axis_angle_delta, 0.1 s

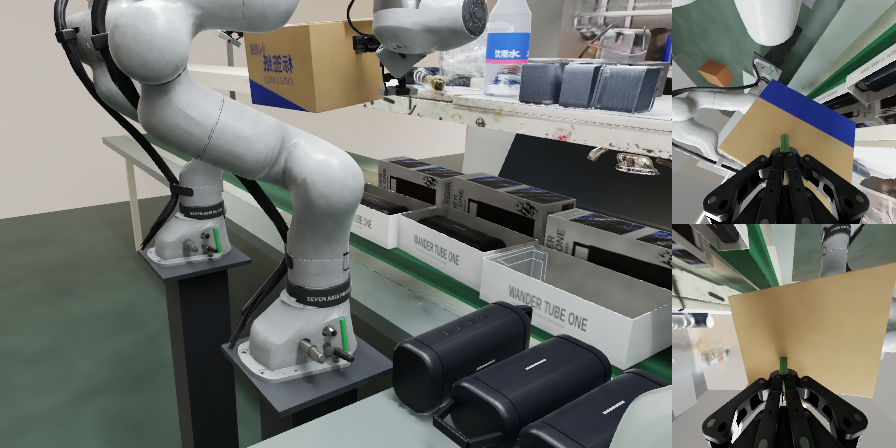R 232 -105 540, 6 99 -15, -100 6 -1, 0. L 173 202 537, -2 -73 -69, 85 35 -40, 0. Camera -471 -1091 542, 52 80 -31, 84 -55 0

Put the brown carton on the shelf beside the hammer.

right position: -2.0 4.8 5.9; rotation: 0.56 0.23 0.79 3.0; gripper: 0.0
left position: 0.7 0.6 6.6; rotation: -0.79 0.19 0.58 6.6; gripper: 0.0
